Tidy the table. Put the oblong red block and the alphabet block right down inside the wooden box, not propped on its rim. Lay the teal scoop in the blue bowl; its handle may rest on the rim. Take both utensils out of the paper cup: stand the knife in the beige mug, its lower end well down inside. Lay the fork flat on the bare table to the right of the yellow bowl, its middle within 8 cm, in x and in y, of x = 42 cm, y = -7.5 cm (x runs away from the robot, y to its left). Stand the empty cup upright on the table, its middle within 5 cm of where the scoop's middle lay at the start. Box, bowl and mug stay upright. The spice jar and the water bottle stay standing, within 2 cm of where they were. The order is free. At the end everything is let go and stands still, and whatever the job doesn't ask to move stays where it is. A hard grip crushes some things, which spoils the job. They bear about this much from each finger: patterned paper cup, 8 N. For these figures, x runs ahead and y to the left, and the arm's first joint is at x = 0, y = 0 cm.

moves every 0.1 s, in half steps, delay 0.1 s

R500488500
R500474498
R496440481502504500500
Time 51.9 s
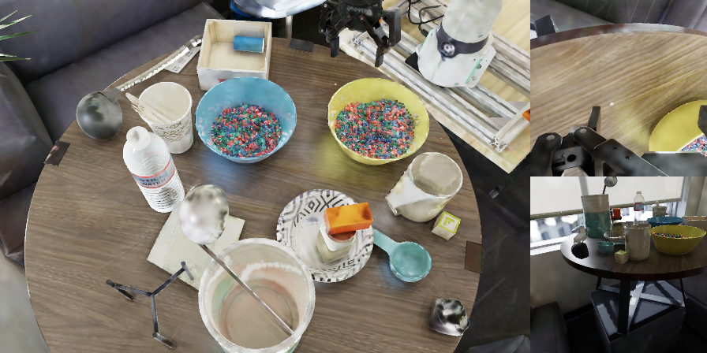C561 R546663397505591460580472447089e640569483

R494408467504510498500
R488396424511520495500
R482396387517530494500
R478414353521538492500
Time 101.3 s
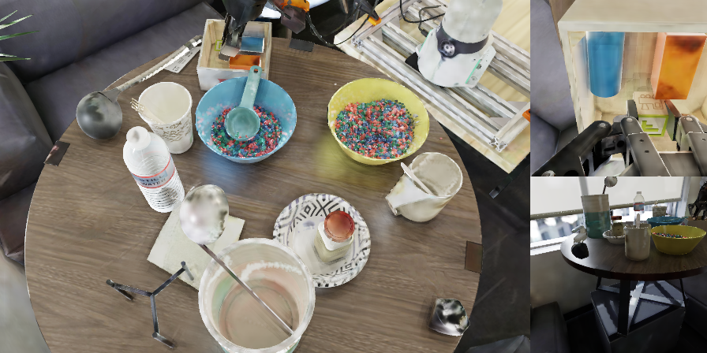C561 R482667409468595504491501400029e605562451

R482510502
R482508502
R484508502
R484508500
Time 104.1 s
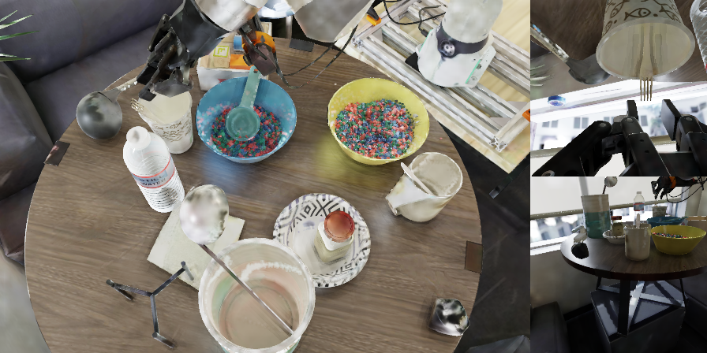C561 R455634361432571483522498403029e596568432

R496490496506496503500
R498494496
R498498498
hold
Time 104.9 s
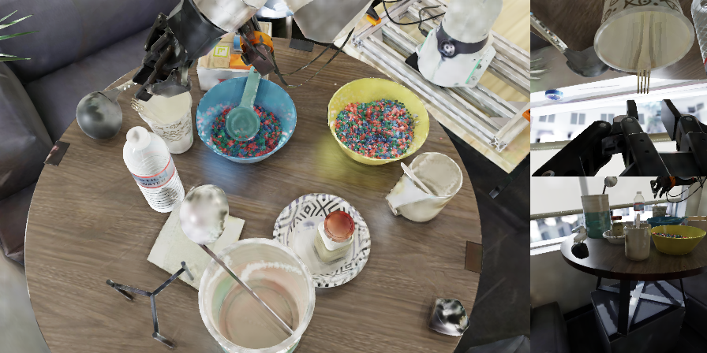C561 R454633360431571483524500403029e595568431

hold
hold
hold
R494512499500508500500
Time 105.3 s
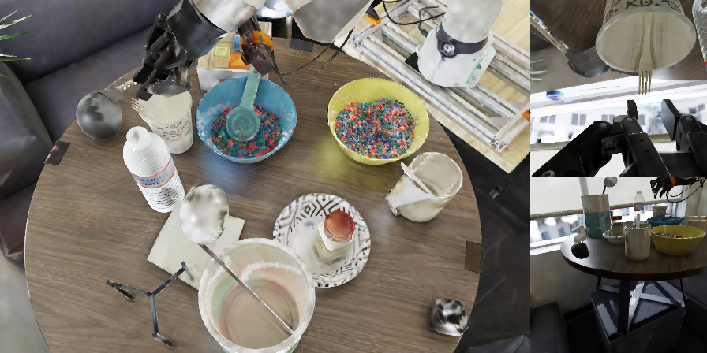C561 R454633360432571483524501403029e595568431

R486524496498514500500
R475536493498518500500
R463546488498518502500
R459542488498514502500
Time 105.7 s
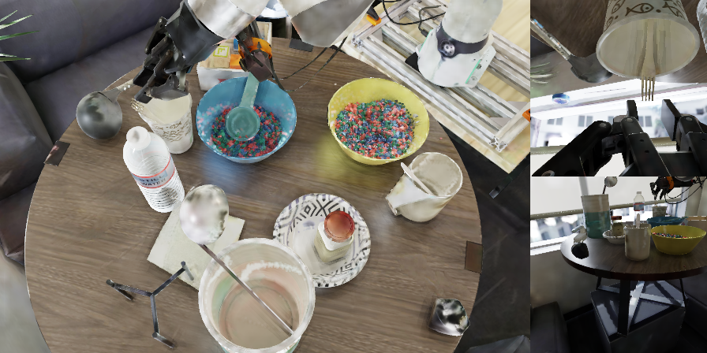C561 R453637360431572488519501402029e594570428

R461536488498510502500
R471522491498506502500
R479510494496506502500
R484502496494504501500
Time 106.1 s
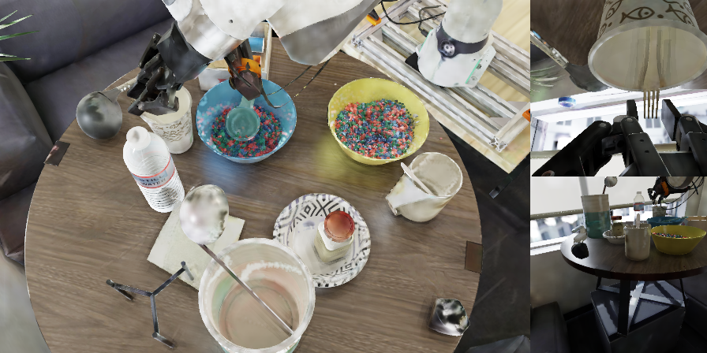C561 R449642359431572491516503401029e591572424

R490500497494504501500
R492500497494504501500
R492502497494504501500
R494502497494502501471
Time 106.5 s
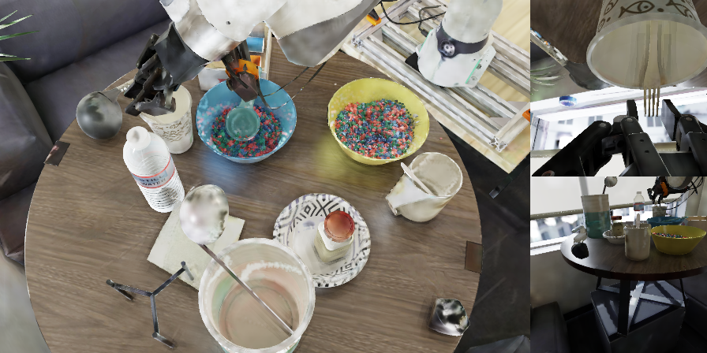C561 R449641359430571491515502401029e591573423

R494502497496502502471
R496502498496500500475
R498502498498500500484
R494488495498498500491
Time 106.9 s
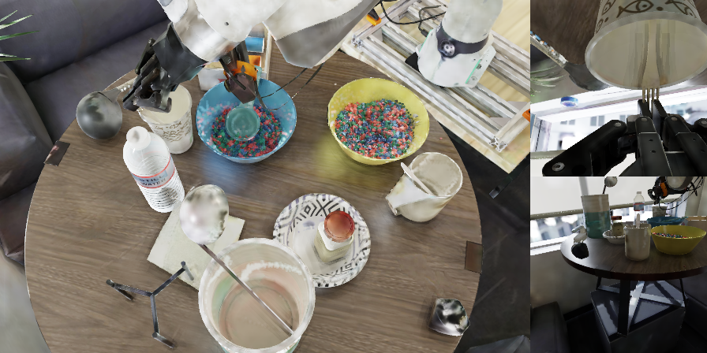C561 R448641359430571491514500401008e590573423

R490478495500498500491
R479446494500498500491
R468420495
R460396496
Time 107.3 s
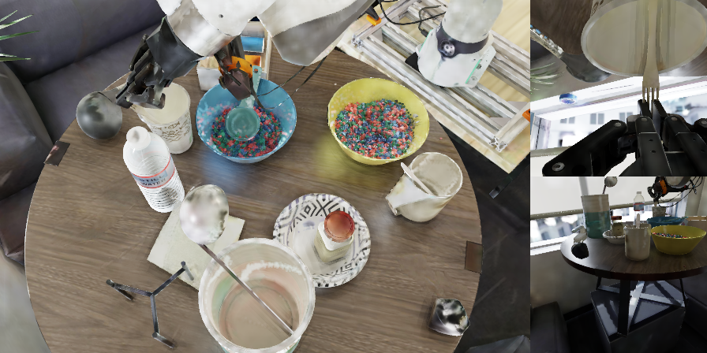C561 R445636358429570489514498401008e589573423

R456382493506498497491
R457382491506498497491
R455386489506498497491
R465406490506498497491
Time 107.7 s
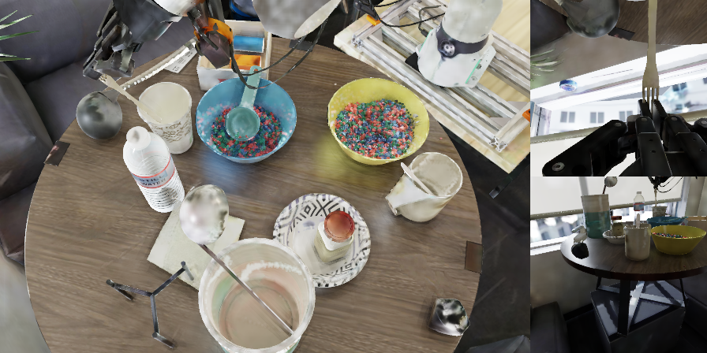C561 R439617358429570489513498401008e587574423

R473424491506498497491
R504448504507500493492
R532466518505502487491
R580482539505506476491
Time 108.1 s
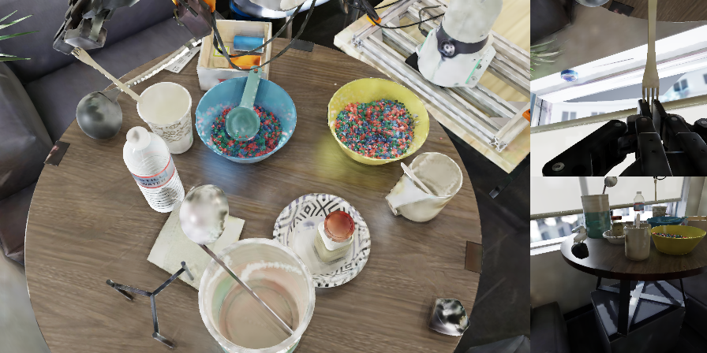C561 R437607358430571490512498401008e586575423

R620490559502508466492
R659506576499512458492
R686522589497514453491
R701544594495514451492
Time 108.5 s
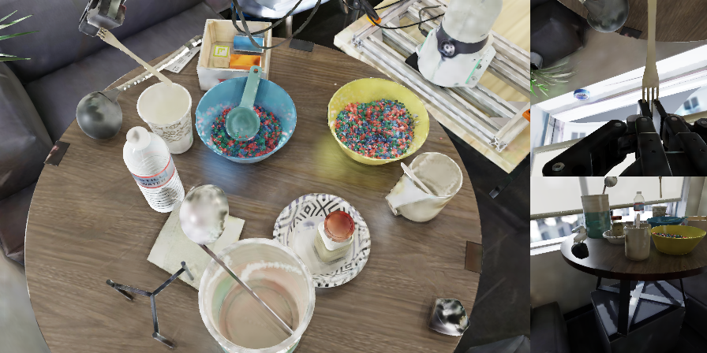C561 R450606365441581495505497400008e591571429

R707560599495514451492
R707572599495516451492
R707578599497516453492
R703582594497516453492
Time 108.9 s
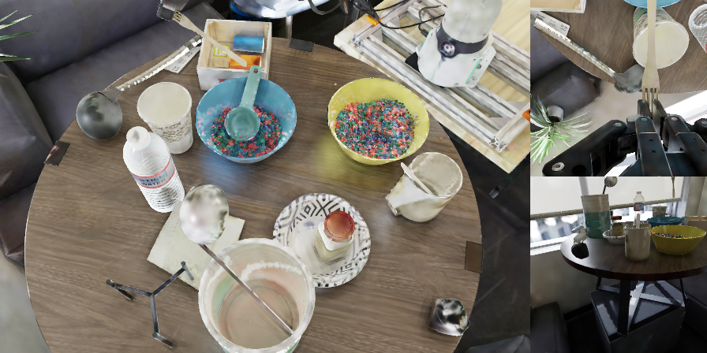C561 R473613378461592497495495400008e602564441

R701584592497514453492
R695594590495516453492
R690602585493516451492
R677614578493516451491
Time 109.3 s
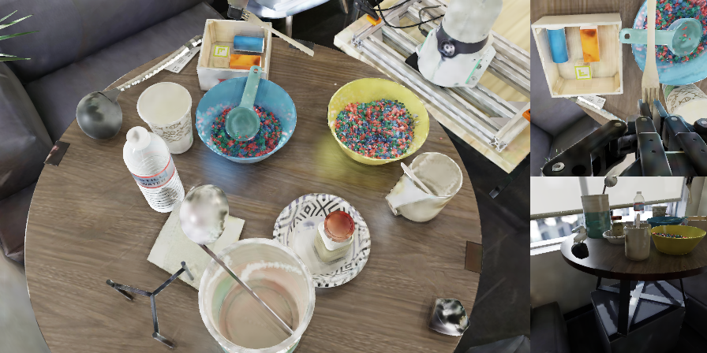C561 R497626390482598499485496401008e611561453

R663622574493518453492
R640626563495518455492
R623626556495516457492
R600612543496514463492
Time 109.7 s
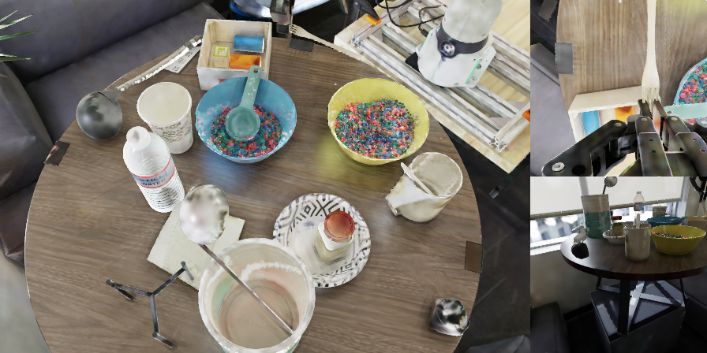C561 R514644398504600497475498403008e615561459

R581598533495512469492
R560570523496508477492
R543552515496506485491
R529532507497502492492
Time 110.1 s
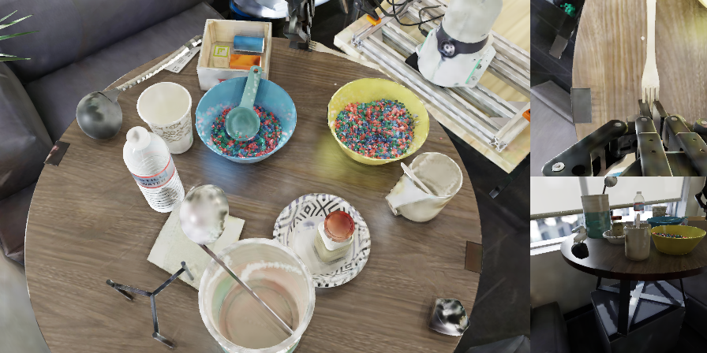C561 R522656402517598495469501405008e614561460

R522518504
R518510504
R518508504
R518508504
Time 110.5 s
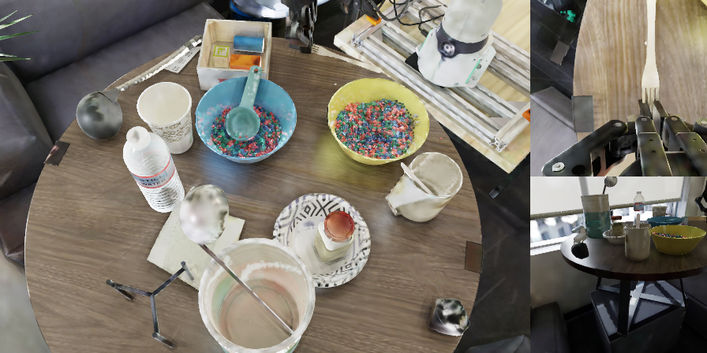C561 R523657402518598495469501405008e614561460

R518508504
R516506504
R512502503
R508498503
R506496503
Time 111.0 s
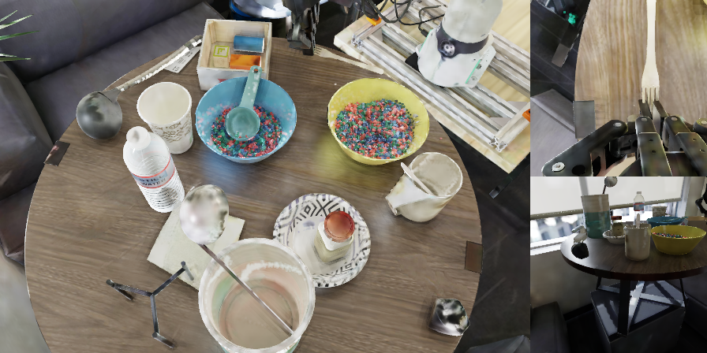C561 R524659403519598495469501405008e614561460

R504494500
R504496500
hold
hold
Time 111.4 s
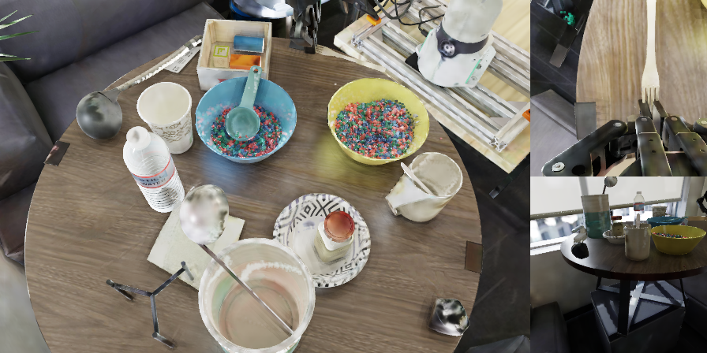C561 R525658403519598494469500405008e615561461

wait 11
R496512500
R496522500
R498544500
R498562502
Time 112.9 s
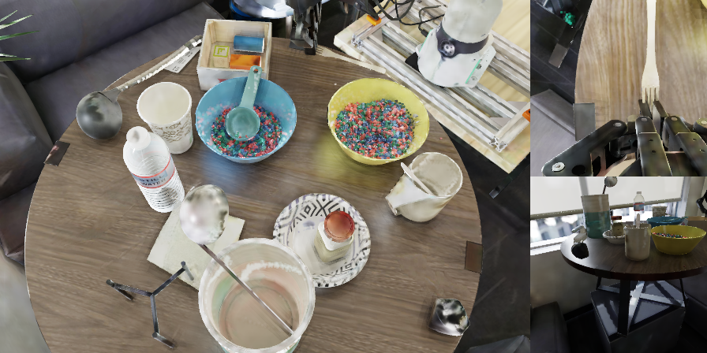C561 R525660402518598494469500405008e615561461

R500566502
R500562502
R500548500
R500536498
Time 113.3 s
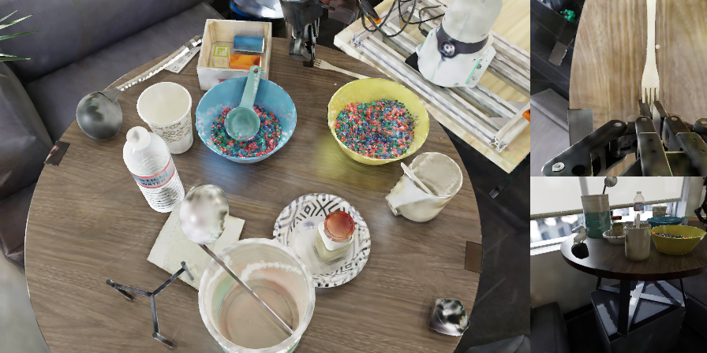C561 R525669403518598495470501405008e613561458

R498522498
R498512498
R500504498
R500504498
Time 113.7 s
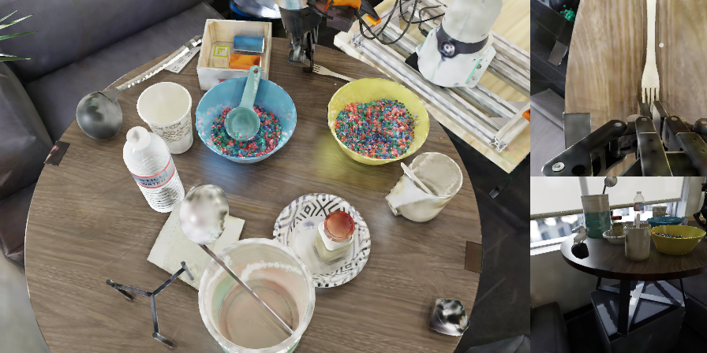C561 R525671403518598495470501405008e612561457

hold
hold
R500502500500500498522
R500502500500500500522
R500500500500500500521
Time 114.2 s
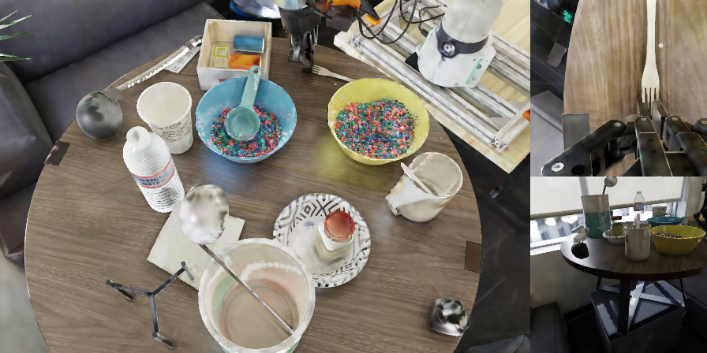C561 R525672403519598494469500405018e612561457

R500500500500500500511
R500486500
R500472500
R493436493501500506500
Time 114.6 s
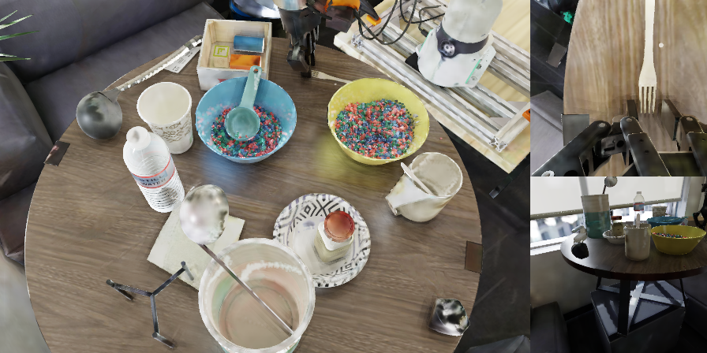C561 R525672403519598494469500405030e612561457

R485402486503498512500
R460374461508494535500
R436360443516492556500
R410380418520490573500
